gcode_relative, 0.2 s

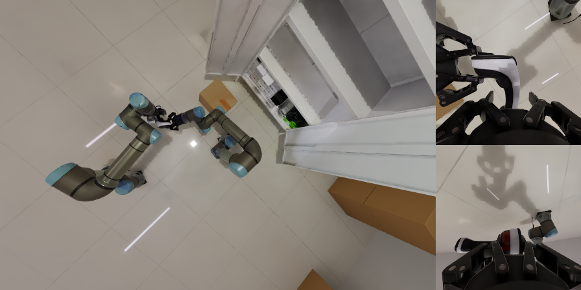R 319 -29 317, 12 81 -57, -97 21 10, 47. L 404 8 329, 0 0 -100, 24 97 0, 88. Camera 100 -156 1301, -8 -17 -98, -38 -90 19

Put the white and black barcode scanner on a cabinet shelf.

T1 G91 G1 X-1.4 Y-5.7 Z0.4 A0.0 B0.0 C0.0 S7.9
T2 G91 G1 X0.5 Y-0.7 Z11.7 A0.0 B0.0 C0.0 S87.5
